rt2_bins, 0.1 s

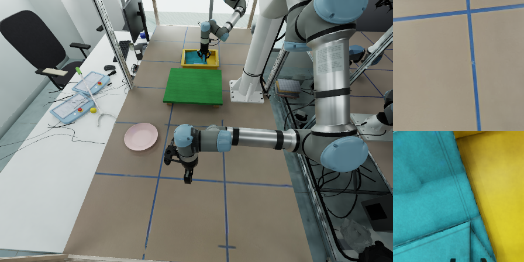R 364 -367 55, 0 -1 -100, -98 19 0, 31. L 401 834 224, -5 4 -100, -12 -99 -3, 88. Camera 367 1124 995, 2 -57 -82, -100 -5 1

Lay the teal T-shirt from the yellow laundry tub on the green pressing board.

0 128 128 128 128 128 128 254 128 128 128 128 128 128 0
